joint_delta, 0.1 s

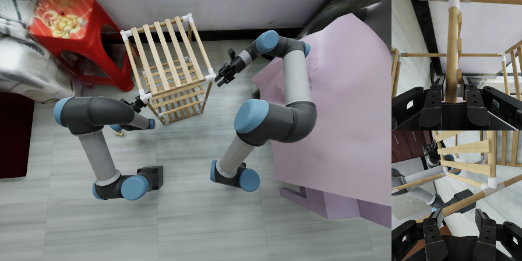R joints -197 -57 71 -45 -54 -53, 549 -172 394, -50 77 -41, -5 -49 -87, 50. L joints -180 -35 121 -266 -136 -90, 544 251 270, 69 -73 -1, 1 0 100, 23. Camera 168 1 1104, 15 -4 -99, -6 -100 3

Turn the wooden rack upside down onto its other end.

R521645392607586326499 L505500505494501499478
